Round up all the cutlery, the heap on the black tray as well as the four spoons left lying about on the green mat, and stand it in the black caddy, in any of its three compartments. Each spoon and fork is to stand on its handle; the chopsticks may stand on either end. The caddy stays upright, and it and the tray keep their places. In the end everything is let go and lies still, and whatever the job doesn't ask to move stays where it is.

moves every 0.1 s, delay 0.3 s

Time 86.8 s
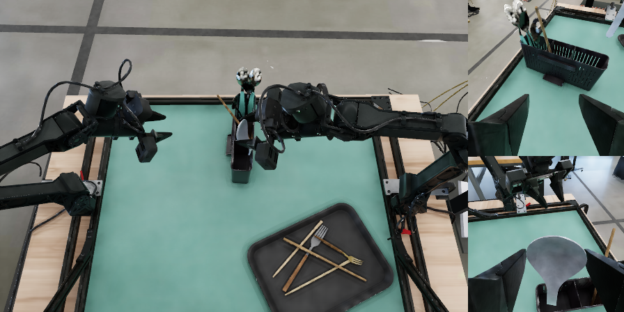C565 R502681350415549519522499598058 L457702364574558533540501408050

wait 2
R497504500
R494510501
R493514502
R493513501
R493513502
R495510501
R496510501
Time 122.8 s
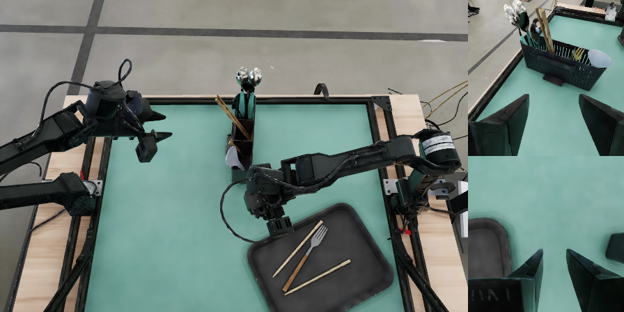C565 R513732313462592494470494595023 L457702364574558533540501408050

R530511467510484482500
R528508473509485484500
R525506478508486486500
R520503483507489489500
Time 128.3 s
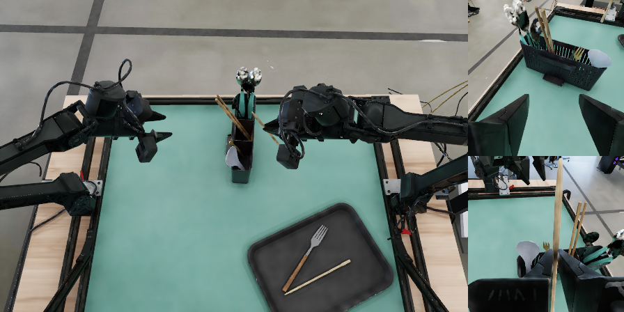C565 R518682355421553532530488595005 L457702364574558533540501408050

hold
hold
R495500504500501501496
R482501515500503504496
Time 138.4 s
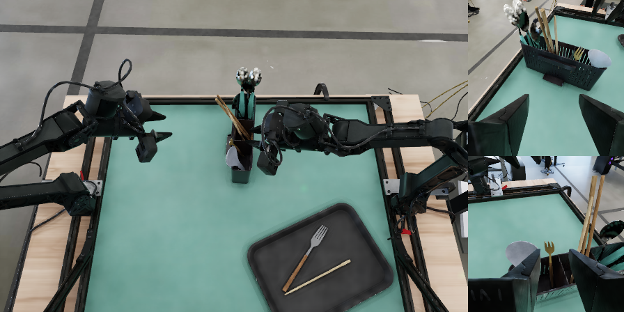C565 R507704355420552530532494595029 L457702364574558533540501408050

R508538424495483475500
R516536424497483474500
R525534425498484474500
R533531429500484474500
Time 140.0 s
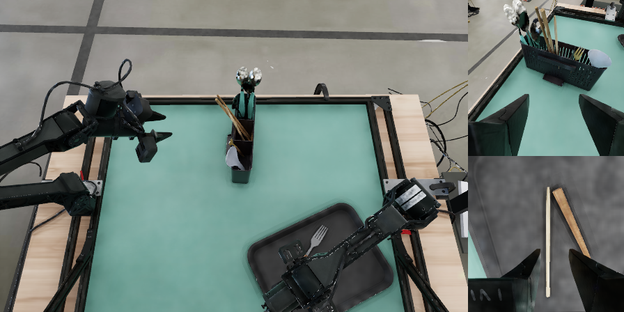C565 R544742270513599508459498591029 L457702364574558533540501408050

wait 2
R501506501
R503512501
R504514500
R504513500
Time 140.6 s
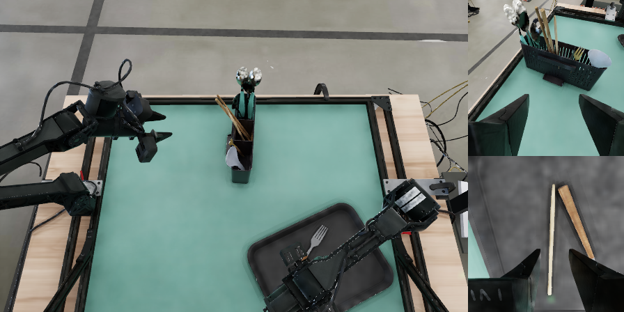C565 R545742270514599509458498591029 L457702364574558533540501408050

R503513501
R502514501
R502515501
R502514501
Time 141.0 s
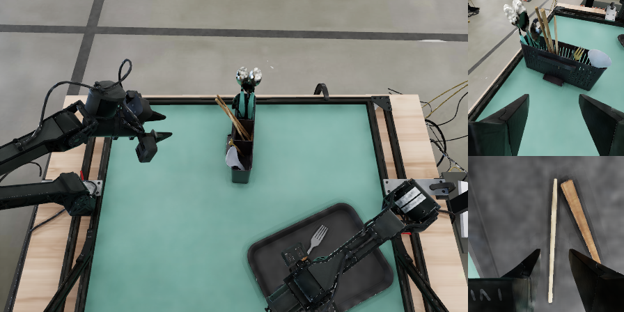C565 R546747271514599509459498591029 L457702364574558533540501408050

R502510501
R501506501
R500503500500500500471
R500500500500500500471
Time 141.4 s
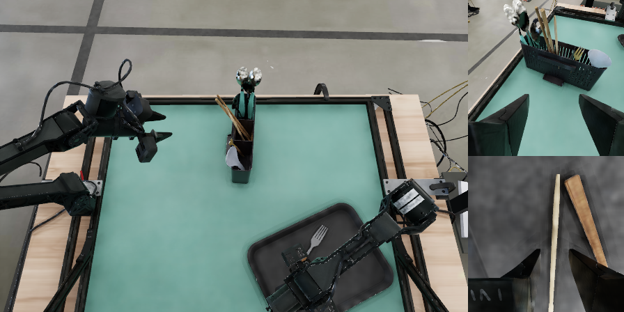C565 R547752271514599509459498591029 L457702364574558533540501408050

R500500500500500500484
hold
hold
hold
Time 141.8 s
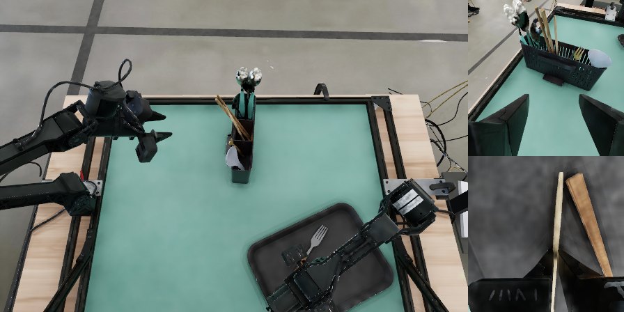C565 R547754271514599509459498591004 L457702364574558533540501408050

R500494500
R500488500
R500484500
R500484500
R500485500
R500488500
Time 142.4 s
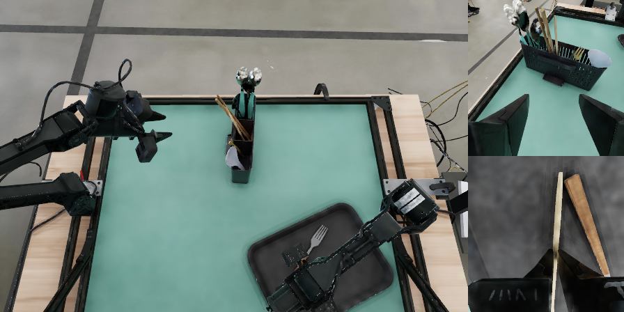C565 R547751271514599509459498591004 L457702364574558533540501408050

R500488500
R501487500
R501484500
R500484500
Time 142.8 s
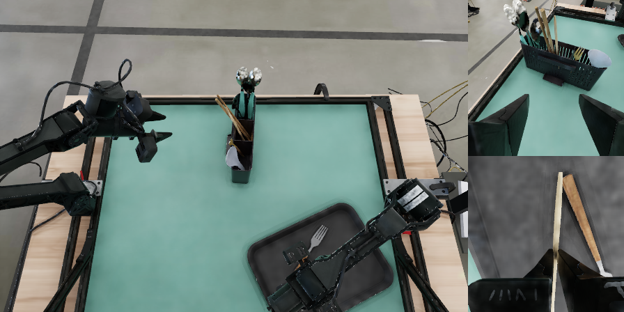C565 R547745271514599509459498591004 L457702364574558533540501408050

R500484500
R500488500
R500494500
hold
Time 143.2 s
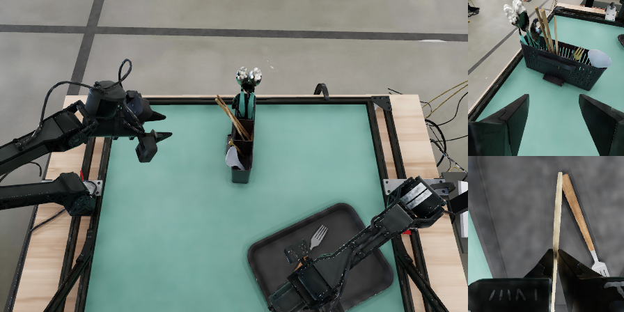C565 R547740271514599509459498591004 L457702364574558533540501408050

hold
hold
hold
R496499502499501501497
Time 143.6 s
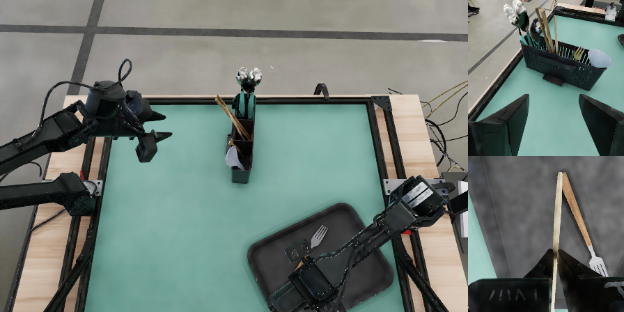C565 R547737271514599509459498591004 L457702364574558533540501408050

R486497506496503504497
R473494514494506509497
R461490523492509514497
R451485532490512518497
R444479544489514522497
R441471556490515526497
R442463568492517529497
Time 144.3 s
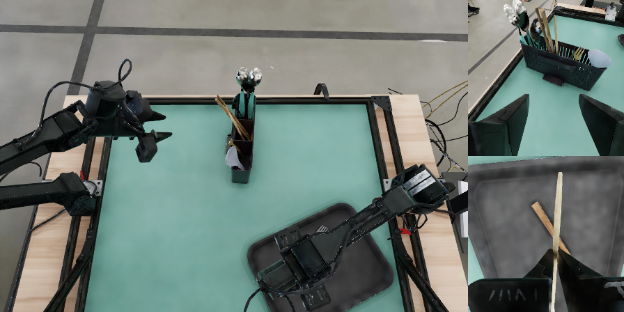C565 R535734278500600499468501595004 L457702364574558533540501408050

R448456579495518531497
R457449588499518532497
R469444593502518532497
R482442593505517530497
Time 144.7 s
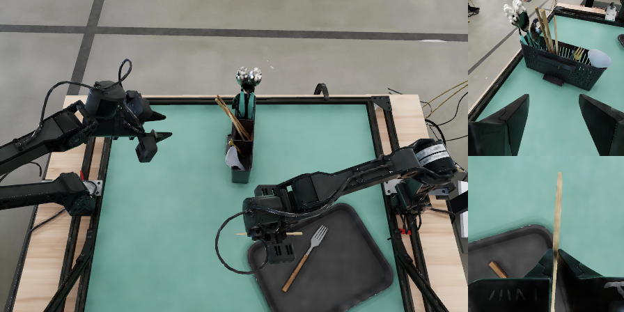C565 R512720303462592490489506599004 L457702364574558533540501408050

R495443590507517528497
R506445582509516526497
R513451570509514522497
R516458556509512517497
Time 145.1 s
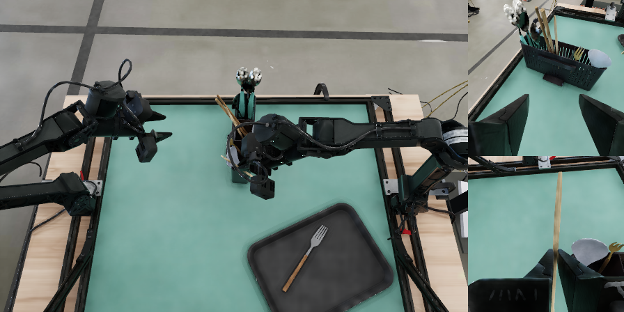C565 R501698340426567507512503599004 L457702364574558533540501408050

R516469540507509512497
R510482523504505507497
R504494509502502502497
hold
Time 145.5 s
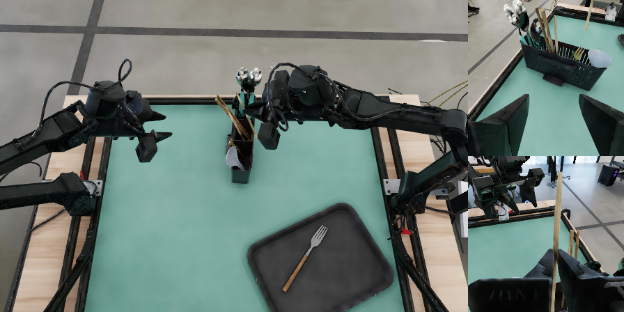C565 R506679366414541529531497595004 L457702364574558533540501408050

hold
hold
hold
hold
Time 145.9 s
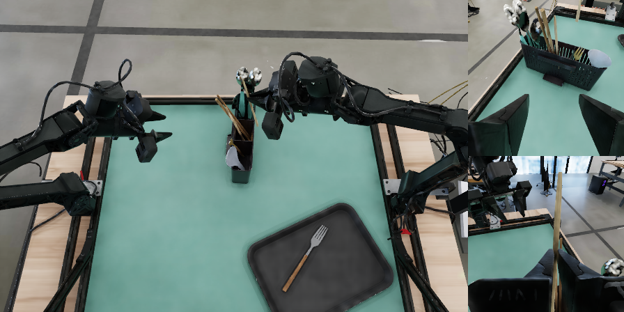C565 R508676370413537533534496594004 L457702364574558533540501408050

hold
R496504501
R492508503
R489510504
R489510505
R489510505
R489509504
R490508503
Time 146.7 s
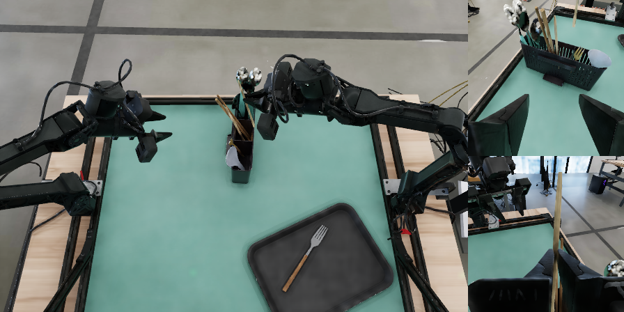C565 R505679371413537533534496594004 L457702364574558533540501408050

R492510502
R493512502
R494514503
R494515503
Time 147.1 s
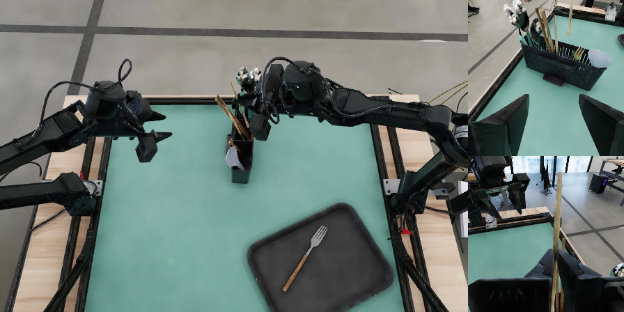C565 R501682373413537533534496594004 L457702364574558533540501408050

R496510502
R498509500
R500512500
R501516500
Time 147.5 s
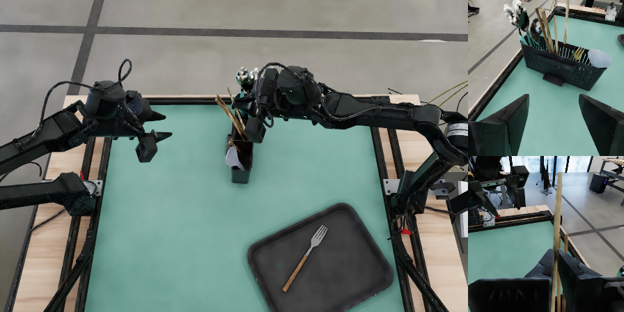C565 R499687374413537533534496594004 L457702364574558533540501408050

R500516500
R500516500
R500516500
R500516500
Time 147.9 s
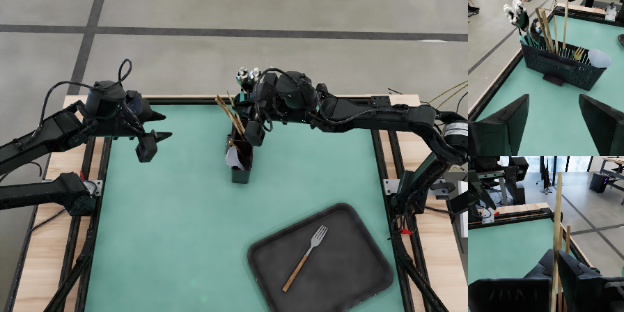C565 R499692374413537533534496594004 L457702364574558533540501408050

R500516500
R501515500
R501515500
R500516500
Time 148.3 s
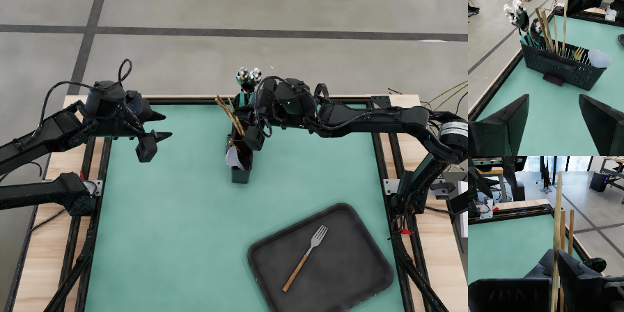C565 R499698374413537533534496594004 L457702364574558533540501408050

R500515500
R500515500
R500516499
R500516500
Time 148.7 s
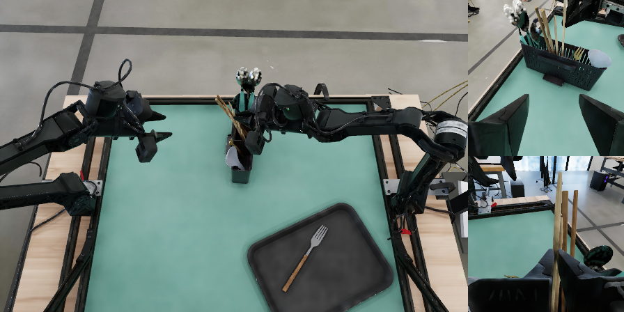C565 R500704374413537533534496594004 L457702364574558533540501408050

R500515500
R501511499
R501507500
R501504500500500500514
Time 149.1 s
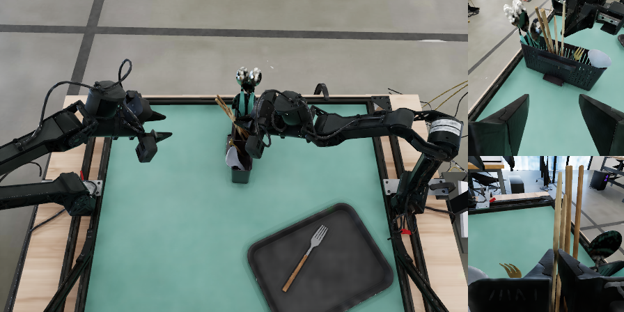C565 R500710374413537533534496594004 L457702364574558533540501408050

R500502500500500500513
R500501500500500500510
hold
hold
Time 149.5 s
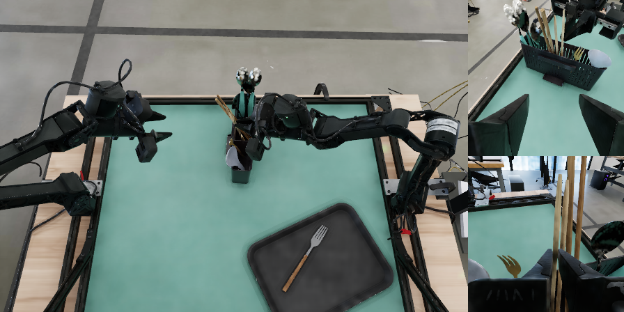C565 R500713374413537533534496594011 L457702364574558533540501408050

hold
R505497498
R510495497
R511493496
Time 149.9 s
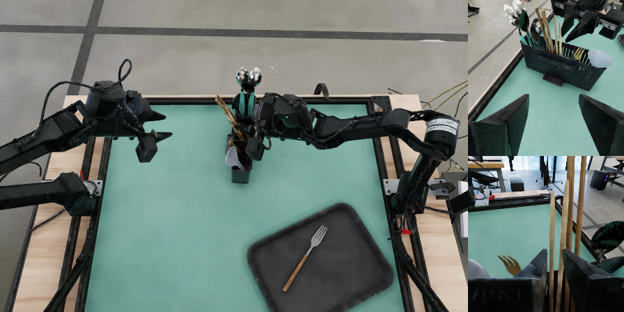C565 R500713374413537533534496594016 L457702364574558533540501408050

R511493496500500500515
R511493495499499500515
R512491496500500500509
R512491496
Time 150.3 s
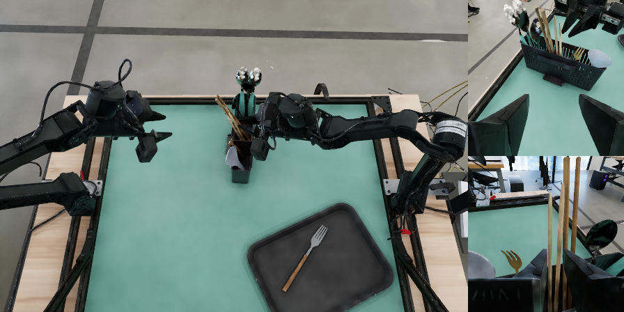C565 R504711373413537533534496594019 L457702364574558533540501408050

R512493496
R508495497
R508495497
R510493496
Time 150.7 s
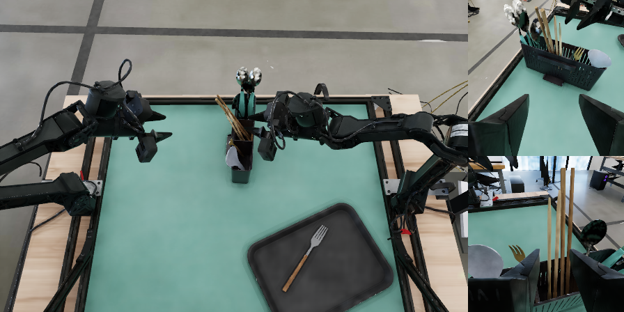C565 R508707371413537533534496594030 L457702364574558533540501408050

R512492495
R511492495
R511492495
R508496497
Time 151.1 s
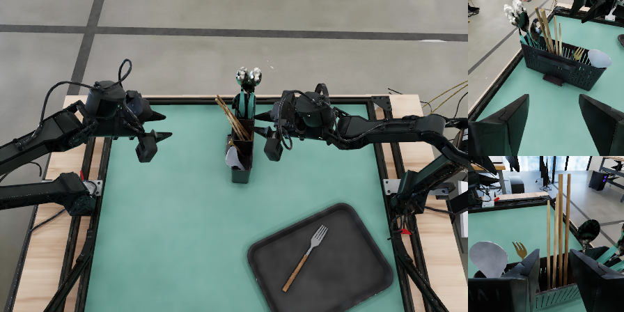C565 R512705370413537533534496594030 L457702364574558533540501408050

R503499499
hold
hold
hold
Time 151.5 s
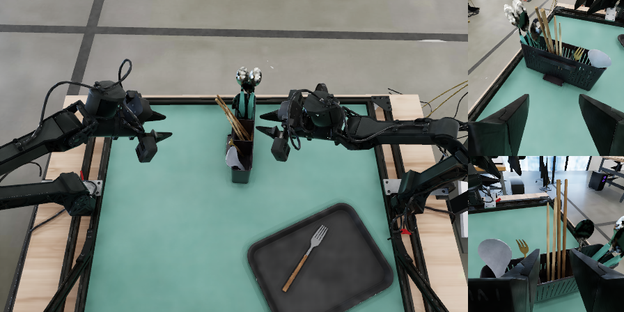C565 R515702369413537533534496594030 L457702364574558533540501408050

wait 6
R500501499499499500500
R500502498497500500500
R499503494495500500500
R498505491493501500500
R497507489490501500500
R497510487488501499500
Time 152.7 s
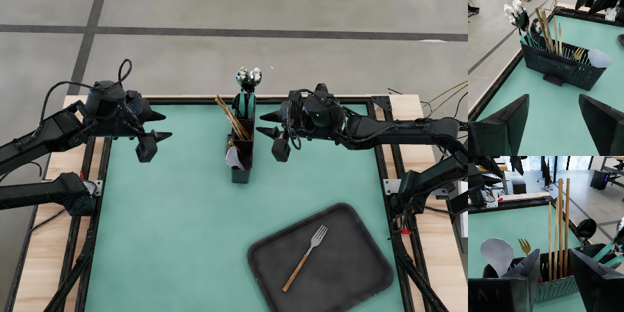C565 R515702368413538532533498594030 L457702364574558533540501408050

R498511484486502498500
R497512481484502498500
R498513479482503498500
R498515477481503497500
